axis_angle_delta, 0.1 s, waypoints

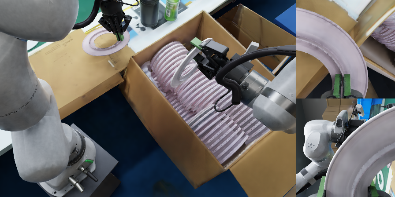R 448 148 315, 9 100 1, 0 1 -100, 49. L 434 450 151, -11 -30 -95, 45 -86 22, 7. Camera 35 -7 863, 33 26 -91, 62 -78 0

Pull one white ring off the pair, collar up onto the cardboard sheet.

right position: 0.0 0.0 0.0; rotation: -0.35 -0.22 0.91 0.2; gripper: 1.0
left position: -1.9 2.3 -4.0; rotation: 0.89 -0.41 -0.23 9.1; gripper: 0.0
